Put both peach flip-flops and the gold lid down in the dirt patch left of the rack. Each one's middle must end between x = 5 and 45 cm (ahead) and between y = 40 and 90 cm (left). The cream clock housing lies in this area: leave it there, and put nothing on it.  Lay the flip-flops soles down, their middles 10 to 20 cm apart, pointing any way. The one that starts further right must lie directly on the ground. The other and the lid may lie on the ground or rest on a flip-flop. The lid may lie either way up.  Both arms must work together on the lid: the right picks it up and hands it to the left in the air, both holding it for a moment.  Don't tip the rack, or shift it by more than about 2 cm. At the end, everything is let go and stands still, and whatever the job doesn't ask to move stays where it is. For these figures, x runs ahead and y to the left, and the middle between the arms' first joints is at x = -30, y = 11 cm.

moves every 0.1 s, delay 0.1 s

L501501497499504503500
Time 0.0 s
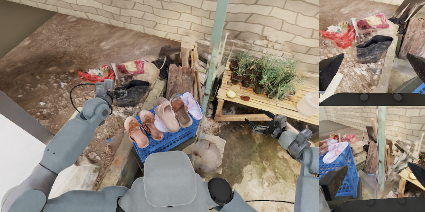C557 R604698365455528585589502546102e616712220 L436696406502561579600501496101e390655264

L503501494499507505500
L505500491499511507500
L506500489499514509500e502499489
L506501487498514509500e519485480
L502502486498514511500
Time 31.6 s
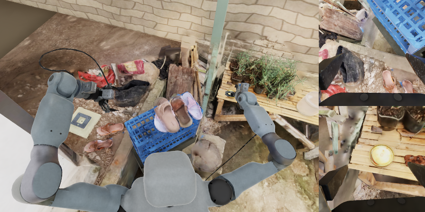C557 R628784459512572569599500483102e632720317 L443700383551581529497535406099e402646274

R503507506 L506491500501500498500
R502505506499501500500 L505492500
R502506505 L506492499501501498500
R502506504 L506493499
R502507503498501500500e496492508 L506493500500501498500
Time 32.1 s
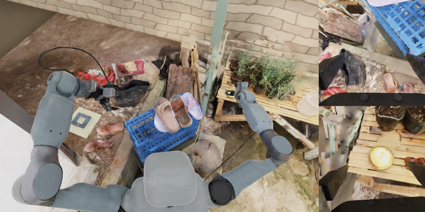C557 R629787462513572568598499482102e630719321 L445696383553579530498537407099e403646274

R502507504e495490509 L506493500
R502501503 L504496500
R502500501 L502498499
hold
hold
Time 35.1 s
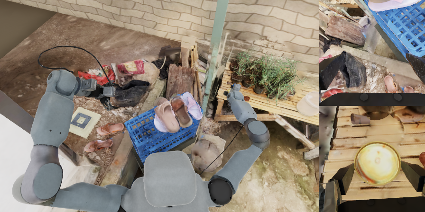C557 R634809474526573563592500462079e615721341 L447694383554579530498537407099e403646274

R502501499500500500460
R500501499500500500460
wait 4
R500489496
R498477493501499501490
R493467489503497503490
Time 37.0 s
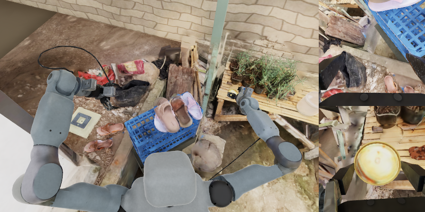C557 R625782452503567575595520477079e635716308 L447694383554579530498537407099e403646274

R485482487504496504490
R483479481504496504490
R481475478505495505490
R484483487503496503490
R486483486503497503490 Le495503499
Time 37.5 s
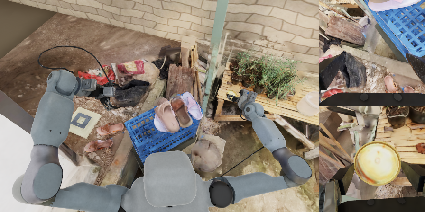C557 R619774445495562578595528484079e639718296 L447694383554579530498537407099e403646274

R483478481504496504490 Le495503499
R482475477505495505490
R486483486504496504490
R487483486504496503490
R484479481504495504490
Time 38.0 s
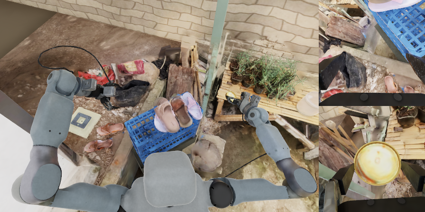C557 R613765435485556581593535493079e640723284 L447694383554579530498537407099e402646274

R482475477505495505490
R487482486503497503490
R487484485503497504490
R483480480505496507490
R483478477505496507490
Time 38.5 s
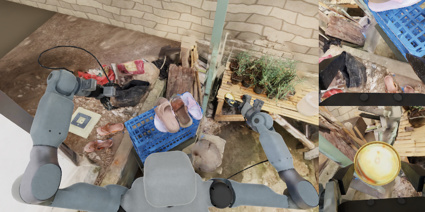C557 R606756425475549583590544501079e640728273 L447694383554579530498537407099e402646274

R482478475505496508490
R481478474506496511490
R484483477505497510490
R484484477505497510490e493499474
R482481474506496512490e491496470
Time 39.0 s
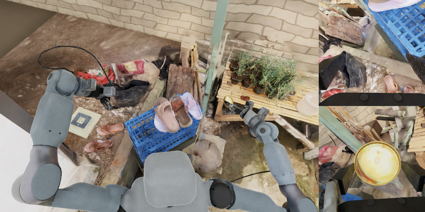C557 R598747412462536585580559511079e637734258 L447694383554579530498537407099e402646274

R487488477504497510490
R487488477504498510490
R484484474505497512490
R485487477504497511490e490494477
R485487478504497511490e490489477
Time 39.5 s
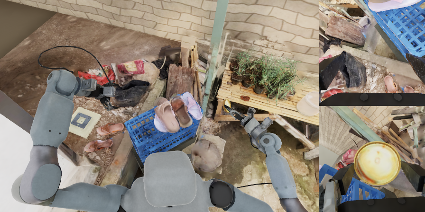C557 R592740401453522585567572519079e632735246 L447694383554579530498537407099e402646274

R484487474504497512490
R487489477504498510490
R485488477504498511490
R483484474505497513490e486492478
R486487478505497511490e489487482
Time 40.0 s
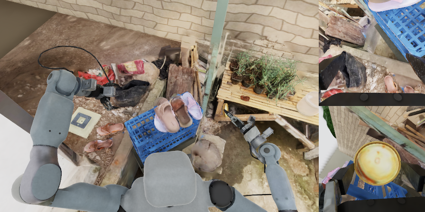C557 R585733388446504584549583527079e627734235 L447694383554579530498537407099e402646274

R486491477504497510490
R484487474504497512490
R486488478504497511490
R484487477504497511490e488491484 L509500495501500498500
R483485473505497513490e485487482 L517499490501501497500
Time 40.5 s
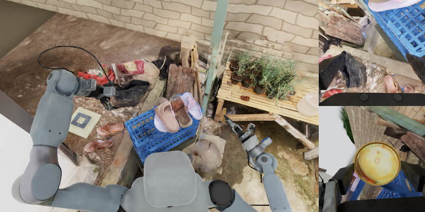C557 R579726376443487581530588536079e620732225 L447694383554578530499537407099e402646273

R485490477503497511490 L517499487
R486489478503497511490 L522498484501502497500
R484485475505497512490 L529498481501502496500
R485487477504497511490e487492488 L527499480501502496500
R486488479504497511490e490488490 L527499480501502496500e495504486
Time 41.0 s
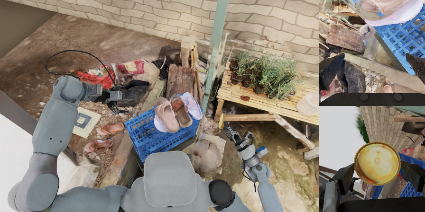C557 R572719364444469577509590543079e613729216 L458693377559574531499539408099e401647267

R486489479504497511490 L530498479501502496500
R486489478504497511490 L532498478501503496500
R486489482504495511490 L531498477501503496500
R486489485504494511490e504494502 L531499477501502496500
R487490486504494510490e508491505 L531499477501502496500
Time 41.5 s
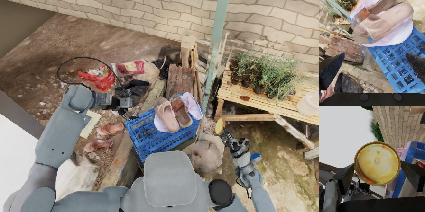C557 R566712353447453570489586550079e609728213 L473692368566569531499541409099e400648260

R488494491503492509490 L531499477500502496500
R488494495503491509490 L531499477500502496500
R489494496503491508490 L531499478501503496500
R490494496503491508490e522501521 L531499478501503496500
R491494497504490508490e525500525 L531499477501502496500
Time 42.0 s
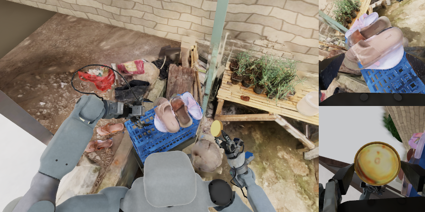C557 R560708349446440560468580551079e615728219 L489691358572563530500543410099e401649255

R490496498503490508490 L530499477501502497500
R491495498503491508490 L530500477501502497500
R490494498503491508490 L531500478501502496500e498502495
R491494498503491508490 L530501478501503496500e498502496
R491494498504490508490e520507532 L532503479501504494500
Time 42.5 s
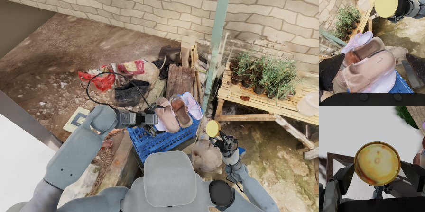C557 R554705347447429546447570548079e626731234 L506689348578556529500545411099e401649251

R490494498504490509490e520508536 L533504481502504493500
R490495498503491508490 L531507482501503494500
R491496498503492507490 L529508484501503493500
R493496499503492506490 L526509487502504493500
R493497499502493506490e506513521 L521510489501504494500
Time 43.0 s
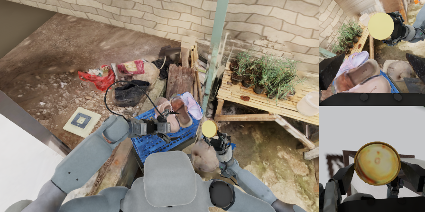C557 R549702346451419533431559542079e634734249 L521691341586544527502550413099e401649252

R495497499502495505490e502517513 L517508491500503496500
R497498499501497503490 L510505494
R497498499501497502490 L509504496500501497500
R497498499501497502490 L510503497501501496500
R498498500501498502490e497516501 L509506495
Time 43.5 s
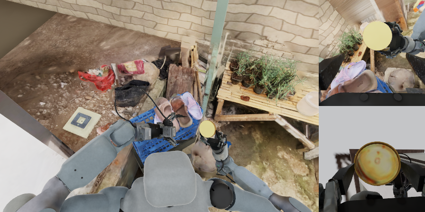C557 R547701345454416529425554538079e635738256 L527692340589538525503551414099e402648256

R499499500501498502490e494520496 L507504496500501498500
R499498499502498502490 L507502496
R498499499 L507504496500502498500
R498499499501498501490e497512500 L507503497500502498500
Re495515498 L505504498
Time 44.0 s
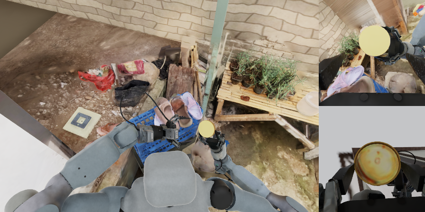C557 R546700345455414526422552536079e634743257 L530694338591534524503551414099e403647258

L503502498
L501501498
hold
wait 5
L511503502
L521507505
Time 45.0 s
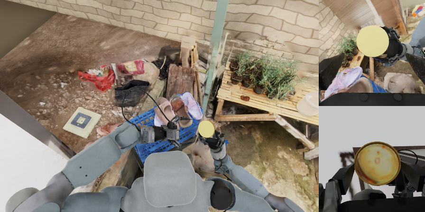C557 R546700345455414525422551536079e633746256 L532694338591534524503551414099e405645260

L525509504
L522507504
L518505503
L515504503
L512503502
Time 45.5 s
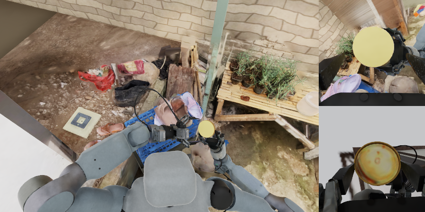C557 R546700345455414525422551536079e633746256 L542698341591534523503551414099e413640266

L510503502
L509502502
L506501501
L505501501
L507501501
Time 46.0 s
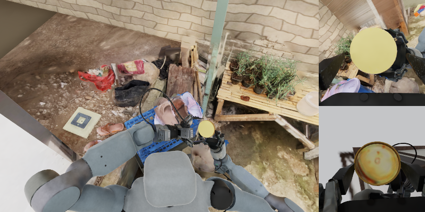C557 R546700345455414525422551536079e633746256 L546699342591534523503551414099e417639270

L508502501
L507501501e500500510
L504500501500500499460e497501509
L501499500500500499460
L500500499500501500460
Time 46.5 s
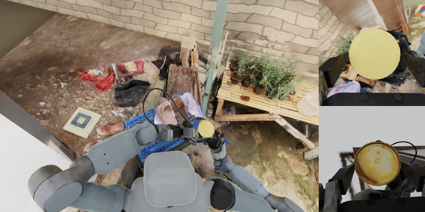C557 R546700345455414525422551536079e633746256 L548700342591534524504551414084e418638273

L500501498500501500460
L500501498500501500460
L500501499501501500460
hold
hold
